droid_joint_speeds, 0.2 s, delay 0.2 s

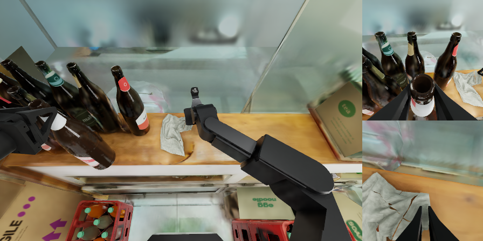R joints -88 10 84 -66 -82 -45 62, 766 -26 60, 55 10 -83, 18 -98 0, 8. L joints 102 -66 -64 114 81 41 -64, 584 331 324, 93 -8 -36, -9 -100 0, 32. Torso joints 60. Base. Camera 387 41 571, 57 -2 -82, -1 -100 1

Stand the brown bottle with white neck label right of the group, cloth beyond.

[-0.01, 0.00, 0.00, 0.00, 0.00, 0.00, 0.00, 1.00, 0.01, 0.01, 0.03, 0.00, 0.00, 0.00, 0.00, 1.00, 0.000, 0.000, 0.000, 0.00]
